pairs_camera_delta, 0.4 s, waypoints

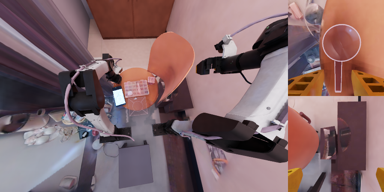R 317 -135 399, -11 -16 98, 99 -10 10, 94. L -228 -128 674, -2 16 99, 94 34 -4, 34. Camera 631, 6 -31 -95

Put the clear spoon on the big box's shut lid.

R: position x=+0 y=+0 z=+0 rotation rx=+0.1 ry=+0.0 rz=+0.0 grip=+1 | L: position x=-2 y=+9 z=+18 rotation rx=-1.9 ry=+0.0 rz=-0.1 grip=+1
